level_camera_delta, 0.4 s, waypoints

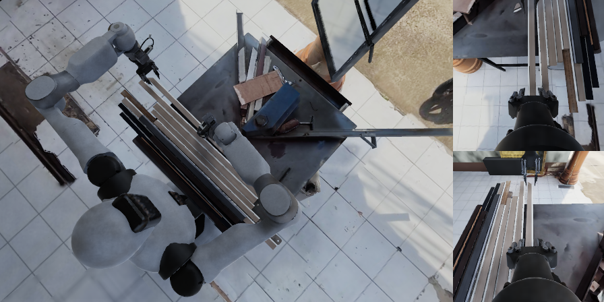R -118 1198 361, -40 83 38, 69 0 72, 45. L -351 1200 592, 18 97 -17, -69 0 -72, 47. Camera 1219, 0 98 20, 100 0 0

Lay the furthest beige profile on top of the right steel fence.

R502508500501501500499 L500504500500500500499
